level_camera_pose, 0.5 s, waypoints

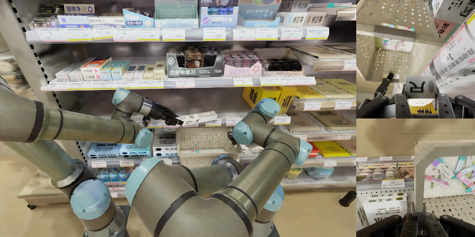R 286 586 642, -13 91 40, -99 -13 -4, 4. L 3 473 679, 80 55 23, -28 0 96, 37. Camera 1316, 0 56 83, 100 1 0
R572646410487591540401487496004 L501618420580555523472500596037

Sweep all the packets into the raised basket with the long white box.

R564648409487591540401488496000 L495618423576555535457500590000
